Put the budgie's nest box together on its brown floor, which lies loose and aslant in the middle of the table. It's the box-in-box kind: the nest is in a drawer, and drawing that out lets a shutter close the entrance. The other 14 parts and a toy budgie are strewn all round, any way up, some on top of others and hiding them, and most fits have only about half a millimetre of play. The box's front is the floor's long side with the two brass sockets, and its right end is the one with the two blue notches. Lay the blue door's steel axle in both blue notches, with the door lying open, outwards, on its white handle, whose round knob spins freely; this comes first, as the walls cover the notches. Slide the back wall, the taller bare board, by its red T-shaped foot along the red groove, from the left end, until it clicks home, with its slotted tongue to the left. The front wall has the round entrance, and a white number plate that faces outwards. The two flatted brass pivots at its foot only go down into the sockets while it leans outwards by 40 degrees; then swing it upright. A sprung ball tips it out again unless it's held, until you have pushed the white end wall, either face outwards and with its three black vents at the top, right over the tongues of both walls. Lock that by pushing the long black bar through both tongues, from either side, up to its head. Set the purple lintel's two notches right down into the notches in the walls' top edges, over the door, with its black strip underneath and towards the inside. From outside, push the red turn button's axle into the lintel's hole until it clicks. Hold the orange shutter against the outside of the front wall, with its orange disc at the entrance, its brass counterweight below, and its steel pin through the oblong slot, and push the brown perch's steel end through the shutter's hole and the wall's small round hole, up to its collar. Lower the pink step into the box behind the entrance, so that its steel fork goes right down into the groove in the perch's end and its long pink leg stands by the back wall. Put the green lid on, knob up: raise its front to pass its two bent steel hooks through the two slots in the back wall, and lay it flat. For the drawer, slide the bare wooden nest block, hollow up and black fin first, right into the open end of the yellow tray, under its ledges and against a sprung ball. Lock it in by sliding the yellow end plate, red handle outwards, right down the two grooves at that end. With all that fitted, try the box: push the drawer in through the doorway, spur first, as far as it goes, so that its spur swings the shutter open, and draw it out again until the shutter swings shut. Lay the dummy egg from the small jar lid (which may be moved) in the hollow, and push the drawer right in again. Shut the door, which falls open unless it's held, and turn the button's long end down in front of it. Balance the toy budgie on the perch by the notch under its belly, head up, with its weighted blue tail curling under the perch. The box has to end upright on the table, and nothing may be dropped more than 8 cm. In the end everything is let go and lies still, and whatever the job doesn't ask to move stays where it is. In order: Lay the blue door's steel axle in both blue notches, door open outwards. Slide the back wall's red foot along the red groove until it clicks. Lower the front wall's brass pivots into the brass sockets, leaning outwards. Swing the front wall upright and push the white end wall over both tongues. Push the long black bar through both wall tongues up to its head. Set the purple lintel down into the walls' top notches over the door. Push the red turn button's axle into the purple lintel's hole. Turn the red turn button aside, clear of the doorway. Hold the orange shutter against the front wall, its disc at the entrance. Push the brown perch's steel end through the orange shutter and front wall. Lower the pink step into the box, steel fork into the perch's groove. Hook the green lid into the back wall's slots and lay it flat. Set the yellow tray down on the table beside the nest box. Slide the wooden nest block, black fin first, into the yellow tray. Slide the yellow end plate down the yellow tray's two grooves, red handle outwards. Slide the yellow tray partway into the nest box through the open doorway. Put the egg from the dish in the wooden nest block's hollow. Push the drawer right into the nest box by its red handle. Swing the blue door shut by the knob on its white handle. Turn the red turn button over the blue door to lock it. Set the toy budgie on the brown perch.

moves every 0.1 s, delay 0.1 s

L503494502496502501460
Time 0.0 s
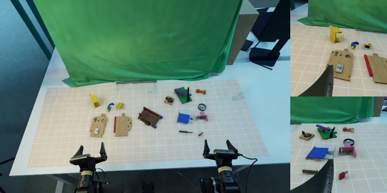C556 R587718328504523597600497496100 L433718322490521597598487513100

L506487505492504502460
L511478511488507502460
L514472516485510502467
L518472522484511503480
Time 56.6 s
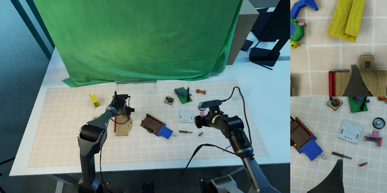C556 R568694348489582556597498522077 L463752385496596527600502507044

L498513502
L498512502
L499513501
L499512501
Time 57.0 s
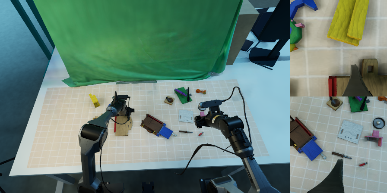C556 R568694348489582556597498522077 L463754385497596527600501507044

L499510500
L498507499
L498506499
L498505499
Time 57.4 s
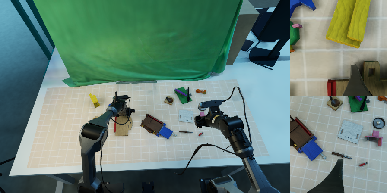C556 R568694348489582556597498522077 L463756386497596527600501507044

L499505499
L499503499
hold
hold
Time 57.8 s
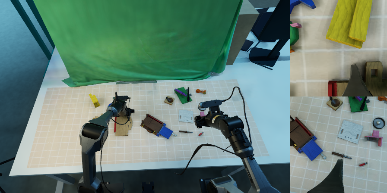C556 R568694348489582556597498522077 L462757386496596527600502507044

hold
L499500500499500501460
L499501500499500501460
L499501499499500501471
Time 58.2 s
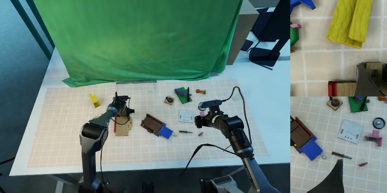C556 R568694348489582556597498522077 L462757386496596527600502506030

L500500498499500500481
L500500499499500500481
L500500499500500500481
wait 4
L501495499
L503489498500501501490
L502484498
L502479500
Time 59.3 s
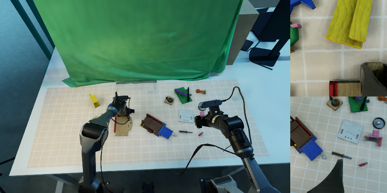C556 R568694348489582556597498522077 L462757385496597525600503507020

L503480503503501499490
L505485505504501499490
L505489504503501499490
L504491504
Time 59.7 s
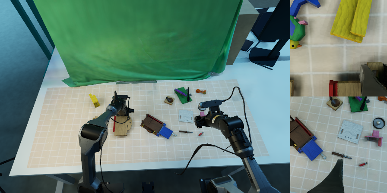C556 R568694348489582556597498522077 L462754384495597524600503507020

L504491504503501499490
L504491504
L504493503
L503495503
L502497502
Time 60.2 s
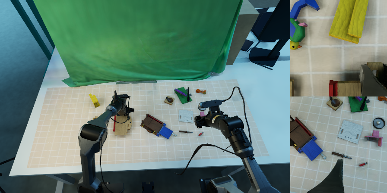C556 R568694348489582556597498522077 L462752385496597526600503506020

L501498502
hold
hold
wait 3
R493501499499499504460 L501491499
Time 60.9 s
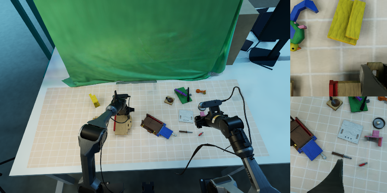C556 R568694348489582556597498522077 L463751385496596527600503506020

R486502498497497508460 L502481498501499500490
R477503497495495512464 L509470496502497497490
R471504496494494514484 L514465493503494494490
R474504497494495512495 L514470492503494493490
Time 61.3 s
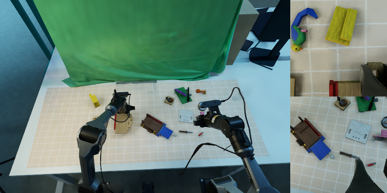C556 R564694347480582554597508524030 L464745386497595530600501506020

R472503497494494512500 L518471490503492490490
R470502497494494514500 L521471489503491488490
R471501497494494513500 L521475488503491488490
R469499497494493515500 L522475486503490486490
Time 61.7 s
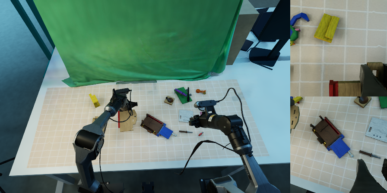C556 R555694345465581547593523528027 L471733385505593537599490513020

R466498497493492516500 L524475486503490484490
R471498498494493514500 L520479488502491486490
R469495498494493515500 L521478487502491485490
R466493498494492516500 L522476485502491484490
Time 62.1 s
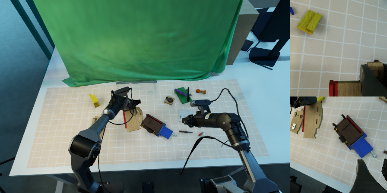C556 R546693344449577539586540532027 L478723381515589543595475520020

R471494498495493514500 L519481487501492486490
R469494499495493515500 L520479486501492485490
R465492499495492516500 L521477485501491483490
R472494499495493512500 L516483487501493486490
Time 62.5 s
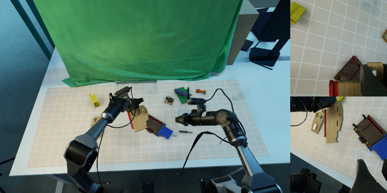C556 R537690344435569532576556534027 L485715378524584549588459526020

R473496499495493511500 L516482487500493485490
R475498499496493509500 L515483487500493485490
R476499499496493509500 L514484487499493486490
R479502500496493506500 L512485488499494487490
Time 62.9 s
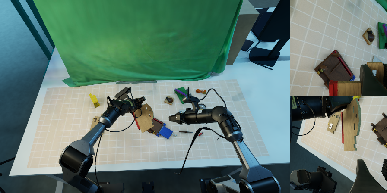C556 R530689344427563525568565534027 L490708374532579553580447530020

R482503500497494504500 L510488490499495489490
R484504499497495503500 L508491491499495490490
R487504499498495502500 L507494493498496492490
R490504500499496502500 L505497494498497494490
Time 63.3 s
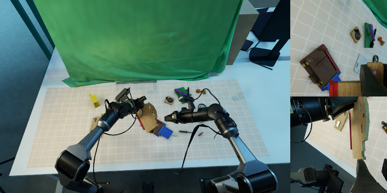C556 R524689344422560519562570534027 L493703371539573556571437533020

R493503500499497501500 L504498495498497494490
R495502499 L504498495498497494490
R496502499 L505497495498497494490
R496501499 L505496495498497494490
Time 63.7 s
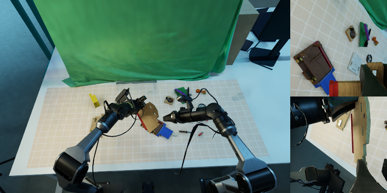C556 R523690344421559517561571535027 L495700370542571557566434534020

R496502499 L503499496499498495490
R497501498 L502501497499498497490
R498501499 L501503498
L501504499
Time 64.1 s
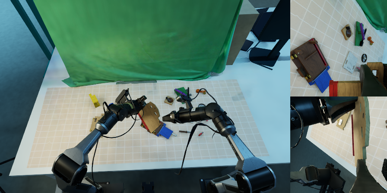C556 R522690344421559516561571535027 L496699369544569558562430535020

L500504500
L499504500
L499503500
L500502500
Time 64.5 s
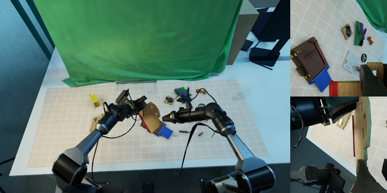C556 R522690344421559516560572535027 L496699368544569557562430536020

hold
hold
R493504499499499500500
R487509498498498500500
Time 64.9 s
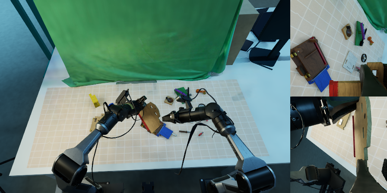C556 R522690344421559516560572535027 L496699368544569557561430537020

R483512500
R484513504
R485513506
R486513506
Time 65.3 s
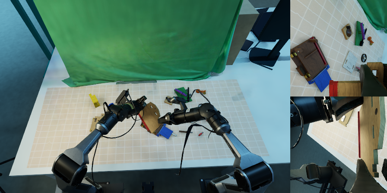C556 R516693343420559512559572536027 L496699368544569557561430537020

R490511505
R492509505
R493509504
R494508504
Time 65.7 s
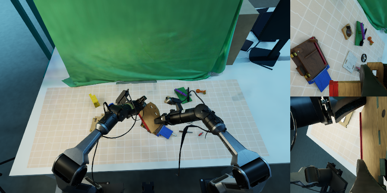C556 R513696344420559512559572536027 L496699368544569557561430537020

R494508503
R494508503
R494508504
R496507504
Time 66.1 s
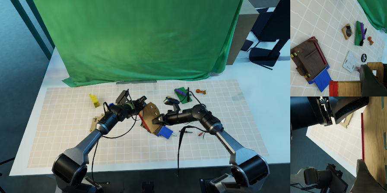C556 R510697344420559512559572536027 L496699368544569557561430537020

R498506503
R500504502
R501503502
R501503502
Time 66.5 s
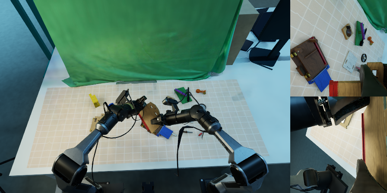C556 R509698344420559512559572536027 L496699368544569557561430537020

R501503502
R501502501
R501502501
hold
hold
